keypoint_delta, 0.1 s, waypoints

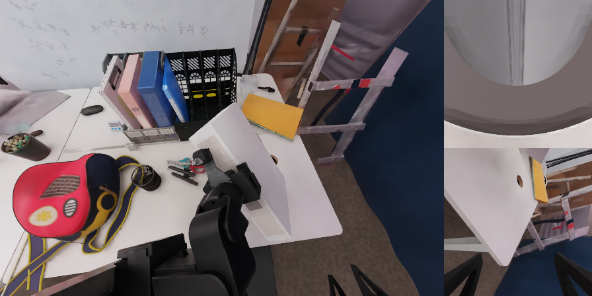R 333 520 -95, -3 42 91, 33 -85 40, 79. L 44 346 141, 30 53 80, 77 -63 13, 52. Base. Camera 673, 1 87 50, 100 -1 0

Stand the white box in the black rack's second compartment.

R501500501497504498499496502 L496492513454514507511457521 B500500500
